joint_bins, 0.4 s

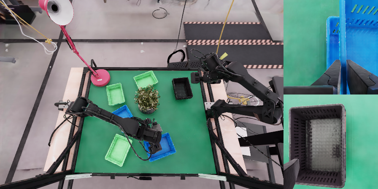R joints -47 57 58 -68 3 38, 160 -325 190, 31 23 -92, 10 -97 -21, 78. L joints -20 127 107 -40 -10 -39, -167 -63 124, -2 -53 -85, -92 -32 22, 5. Camera -251 7 922, 40 2 -92, 1 -100 -1

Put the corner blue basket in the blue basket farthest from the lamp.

128 128 128 128 128 128 255 129 135 119 144 129 129 0
